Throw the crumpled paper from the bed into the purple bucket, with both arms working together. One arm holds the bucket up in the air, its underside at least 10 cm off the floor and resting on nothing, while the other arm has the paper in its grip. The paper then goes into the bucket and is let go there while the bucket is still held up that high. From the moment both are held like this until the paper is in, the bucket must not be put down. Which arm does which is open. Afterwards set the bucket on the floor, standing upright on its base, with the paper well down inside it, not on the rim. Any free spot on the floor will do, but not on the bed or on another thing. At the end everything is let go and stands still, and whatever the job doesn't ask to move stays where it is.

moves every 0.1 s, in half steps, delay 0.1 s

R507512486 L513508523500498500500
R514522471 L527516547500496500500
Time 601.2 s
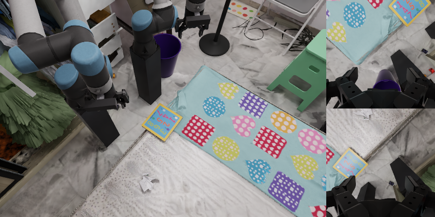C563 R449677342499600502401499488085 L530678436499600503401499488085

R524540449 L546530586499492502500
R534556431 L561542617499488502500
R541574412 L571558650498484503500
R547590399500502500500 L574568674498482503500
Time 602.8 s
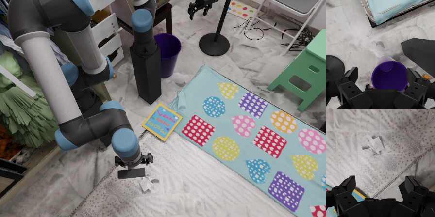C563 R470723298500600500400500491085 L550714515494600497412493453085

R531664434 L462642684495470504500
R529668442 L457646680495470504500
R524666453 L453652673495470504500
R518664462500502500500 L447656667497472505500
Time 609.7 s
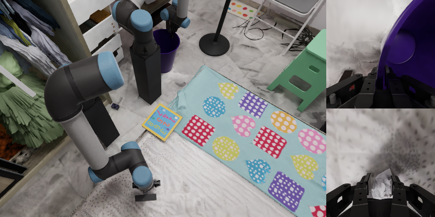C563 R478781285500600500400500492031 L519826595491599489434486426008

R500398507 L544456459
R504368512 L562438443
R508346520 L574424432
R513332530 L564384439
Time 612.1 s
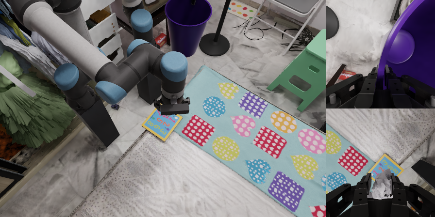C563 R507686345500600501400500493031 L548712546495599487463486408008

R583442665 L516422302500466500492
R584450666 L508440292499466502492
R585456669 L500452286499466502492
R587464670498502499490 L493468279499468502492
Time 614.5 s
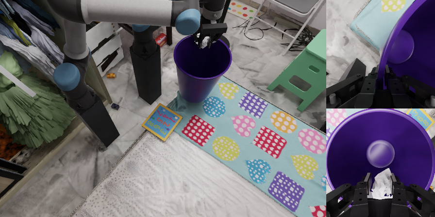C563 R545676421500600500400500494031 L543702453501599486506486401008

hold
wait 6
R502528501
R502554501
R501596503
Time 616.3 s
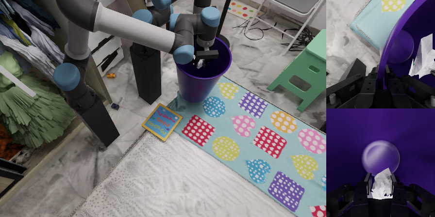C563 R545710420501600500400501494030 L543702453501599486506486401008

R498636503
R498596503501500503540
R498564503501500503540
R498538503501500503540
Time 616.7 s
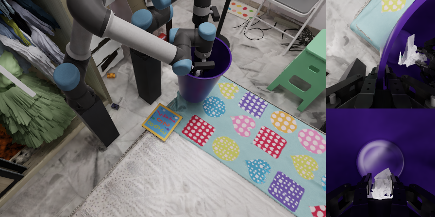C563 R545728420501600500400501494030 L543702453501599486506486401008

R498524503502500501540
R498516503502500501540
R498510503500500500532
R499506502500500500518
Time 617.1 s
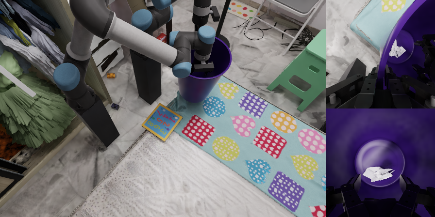C563 R545732420501600500400501494067 L543702453501599486506486401008

R500502500500500500515
R500498500500500500507
hold
hold
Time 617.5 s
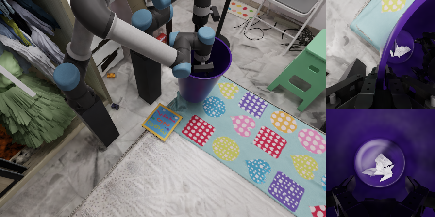C563 R545734421500600500400500494085 L543702453501599486506486401008

hold
hold
R501496498
R503496499
R503496499
R503496499
R503496499
R503496499
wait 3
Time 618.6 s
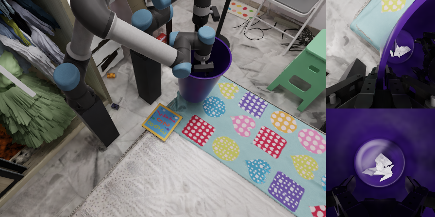C563 R545733421500600500400500494084 L543702453501599486506486401008

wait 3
R498468499
R498436499
R500388500
R500352500
R500320500
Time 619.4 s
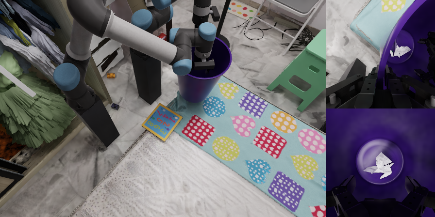C563 R545726421500600500400500494084 L543702453501599486506486401008

R498300499
R497288501
R497282501
R490282493
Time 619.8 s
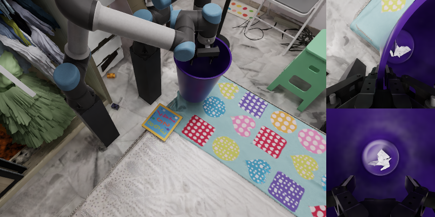C563 R545703421500600500400500494084 L543702453501599486506486401008

R484282485
R458322458 L508494527500504500492
R437362432 L518488553
R428410421 L530480599500510500492
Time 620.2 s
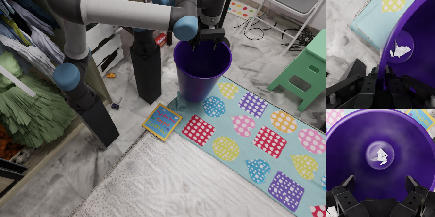C563 R543678418500600500400500494084 L543702454501599486506486401008

R427446418 L540474635500514500492
R444474439 L543472670499518502492
R462490460 L543472696499522502492
R478498478 L537478712499526502492
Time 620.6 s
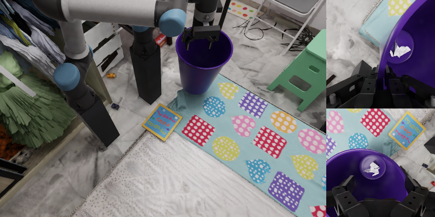C563 R535669409501600500400501494084 L548699468500599486501486401008

R488502489 L531484722499528502492
R493504496 L520496724499530502492
R497506498 L510508725497532501492
R497506501 L500522721497534501492
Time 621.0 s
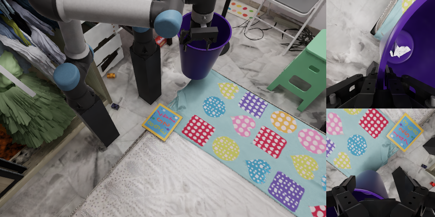C563 R533669407501600500400501494084 L552697491499599485491485401008

R499504502 L491536717497536501492
L482554709499536502492
L475568704499536502492
L468586693499536502492
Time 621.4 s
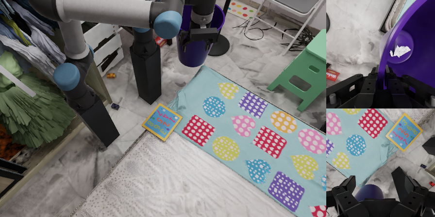C563 R533669407500600500400500494084 L552700520496599485475485404008

L464600685499536502492
L459620670497536501492
L457634659497536501492
L454652642497536501492
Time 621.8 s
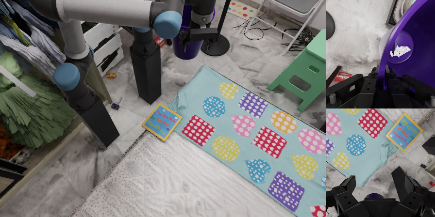C563 R533669407500600500400500494084 L549712542494599485461484409008

L452664631499534502492
L453678615499534502492
L453690601499532502492
L454700587499530502492
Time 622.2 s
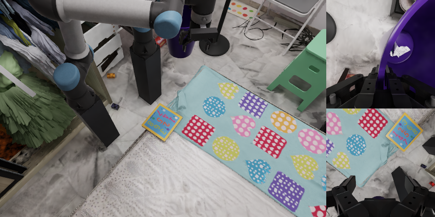C563 R533669408500600500400500494084 L545730559492599486448484416008

L458708575499528502492
L460714564499526502493
L461718556499522502493
L462722547499516502493
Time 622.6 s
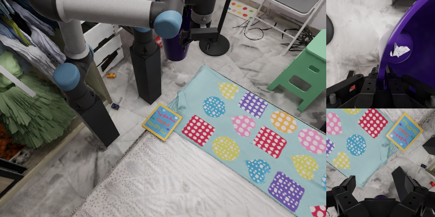C563 R533669408501600500400501494084 L541754569491599487439484423008

L461726541499510502493
L462730535499506502493
L466730530
L470726523
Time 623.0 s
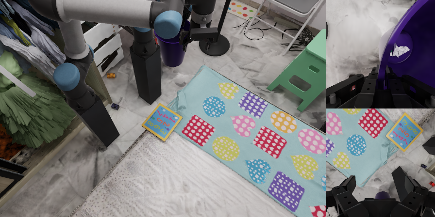C563 R533669408501600500400501494084 L538777574490599487435484426008

L473722518
L478698512
L481676507
L484642502
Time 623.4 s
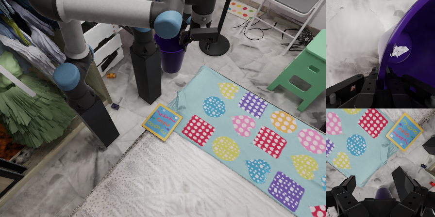C563 R533669408500600500400500494084 L535807577490599487434484426008

L488612499
L489588498
L491572499
L491550499
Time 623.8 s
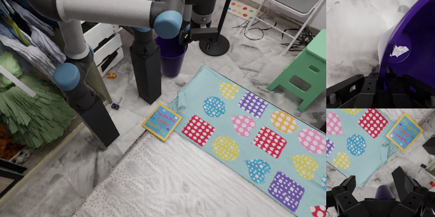C563 R533669408500600500400500494084 L534821578490599487434484426008

L492534497
L492520497
L492512497
L492508497
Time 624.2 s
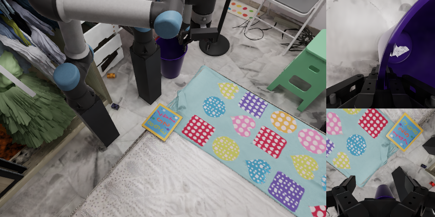C563 R533669408500600500400500494084 L534825578490599487434484426008

L491508496
L491506496
L489506495
L490506493
L490506493
L490506493
L490506493
L492504494
L493504496
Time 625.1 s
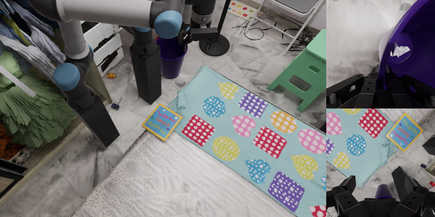C563 R533669408500600500400500494084 L534826578490599487434484426008

L495502497
L497502498
hold
hold
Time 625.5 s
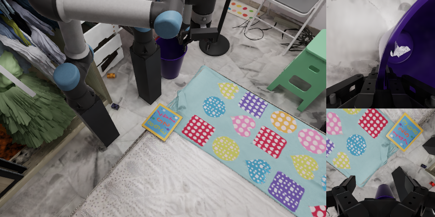C563 R533669408500600500400500494084 L533826577489599487434483426008

hold
hold
L500500500500500500539
L500500500500500500539
L500500500500500500539
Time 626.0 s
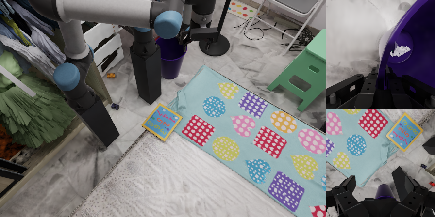C563 R533669408500600500400500494084 L533827577489599487434483426008

L500500500500500500539
L502498501500500500525
L502498501500500500510
hold
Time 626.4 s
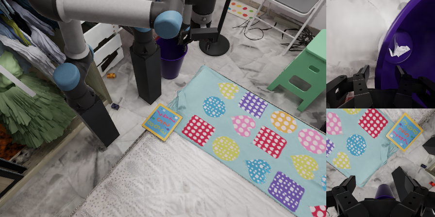C563 R533669408500600500400500494084 L533827577489598487434483427046

hold
L502498504
L502498504
L502498504
L503498502
L503498502
L506472506501500498539
L508446510500500500539
L511408512500500500539
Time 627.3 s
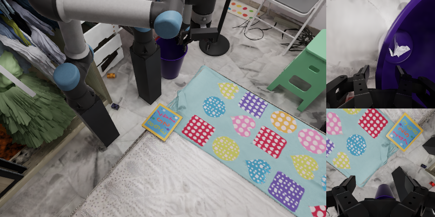C563 R533669408500600500400500494084 L533826578489598487434483427047

L512378515500500500538
L513362516500500500523
L512354518500500500507
L511366517
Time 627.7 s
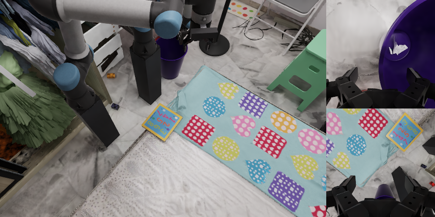C563 R533669408500600500400500494084 L535813580489599487434483427085

L510382514
L506416509
L502446504
L499470502
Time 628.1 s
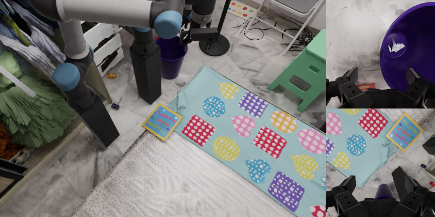C563 R533669408500600500400500494084 L537798582489599487434483427084

L498486499
L498494499
hold
hold
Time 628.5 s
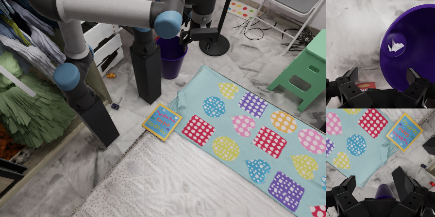C563 R533669408500600500400500494084 L537796582489599487434483427084

hold
hold
hold
hold
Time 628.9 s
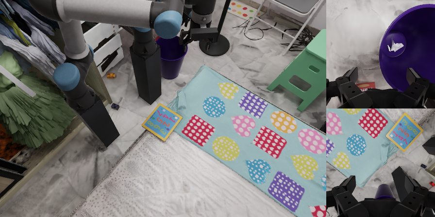C563 R533669408500600500400500494084 L537795582489599487434483427084

hold
hold
hold
hold
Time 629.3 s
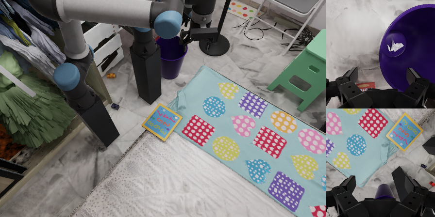C563 R533669408500600500400500494084 L537795582489599487434483427084

hold
hold
hold
hold
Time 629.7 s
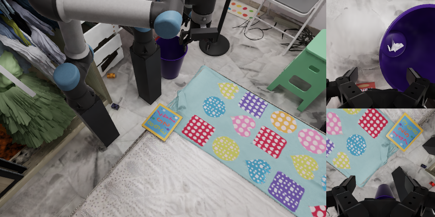C563 R533669408500600500400500494084 L537795582489599487434483427084

done
